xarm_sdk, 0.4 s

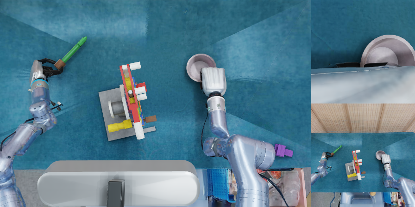R 505 -202 40, 15 41 -90, 99 2 17, 5, tips -12 97 105, -31 101 136, -35 76 91, -47 74 74, -61 70 60. L 558 336 38, 57 -64 -51, 57 76 -30, 30, tips 9 94 119, 30 115 146, 31 83 91, 43 84 73, 56 79 58. Camera 235 -33 1152, 16 0 -99, 1 -100 0
right.set_servo_cartesian([504.7, -201.7, 40.3, 169.4, -23.5, 95.6])
right.set_gripper_position(42)
right.move_thumb(-12.3, 96.8, 105.3)
right.move_index(-31.4, 100.8, 135.7)
right.move_middle(-34.7, 76.2, 90.9)
right.move_ring(-47.1, 74.2, 74.3)
right.move_little(-60.6, 69.5, 60.1)
left.set_servo_cartesian([557.7, 335.6, 38.3, -149.4, 53.3, 168.2])
left.set_gripper_position(249)
left.move_thumb(8.5, 94.3, 119.0)
left.move_index(30.0, 115.1, 145.9)
left.move_middle(30.6, 83.4, 90.8)
left.move_ring(42.9, 84.4, 72.6)
left.move_little(56.4, 78.9, 58.2)

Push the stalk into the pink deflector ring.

right.set_servo_cartesian([511.2, -202.7, 47.1, 168.1, -23.3, 95.9])
right.set_gripper_position(0)
right.move_index(-31.4, 100.7, 135.6)
left.set_servo_cartesian([557.4, 335.9, 38.0, -149.3, 53.3, 168.5])
left.set_gripper_position(0)
left.move_index(30.0, 115.4, 146.0)
